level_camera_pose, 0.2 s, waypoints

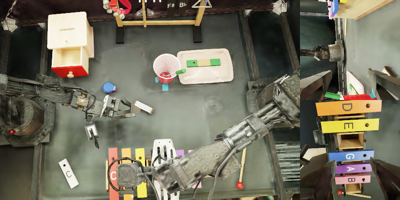R 16 629 -15, -18 98 -2, -7 0 100, 59. L -61 729 170, 93 34 -18, -34 94 2, 59. Camera 854, -1 96 28, 100 1 0
R504657246482598498493500600059 L485682293593534482466594502059

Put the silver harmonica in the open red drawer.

R504657246482598499493500600060 L483683297590543497457590493060
